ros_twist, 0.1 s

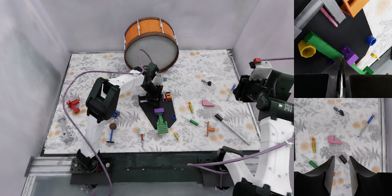R 256 -355 261, 82 1 -57, 1 -100 0, 25. L 308 -25 39, -14 -52 -84, -40 -75 53, 0. Camera -126 23 853, 51 2 -86, 0 -100 -2

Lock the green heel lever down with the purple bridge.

right_twist: {linear: {x: 0.000, y: 0.000, z: 0.000}, angular: {x: 0.00, y: 0.00, z: 0.00}}
right_gripper: {position: 0.025}
left_twist: {linear: {x: -0.005, y: -0.002, z: 0.001}, angular: {x: 0.00, y: 0.00, z: 0.00}}
left_gripper: {position: 0.000}
